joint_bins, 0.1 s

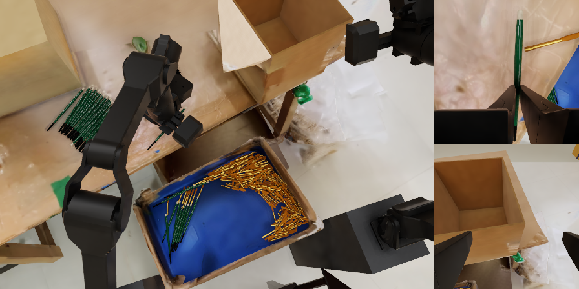R joints 0 69 74 -43 0 0, 354 -309 290, 79 0 -61, 0 -100 0, 86. L joints -29 132 110 -70 0 27, 384 97 35, -2 1 -100, -83 -56 0, 3. Camera 64 72 785, 30 -10 -95, -30 -95 0

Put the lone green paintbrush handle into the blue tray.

128 128 128 128 128 128 255 128 128 132 124 128 128 0
